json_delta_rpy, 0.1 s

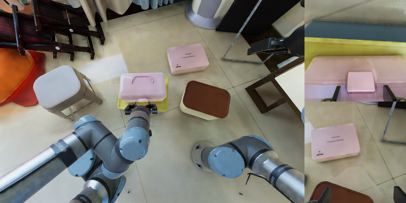R 374 -363 434, 49 -1 -87, 1 -100 1, 88. L 256 59 194, 62 2 -78, -4 100 0, 63. Camera 79 7 766, 31 1 -95, 1 -100 0

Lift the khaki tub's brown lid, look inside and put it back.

{"left": {"grip": 0.71}}
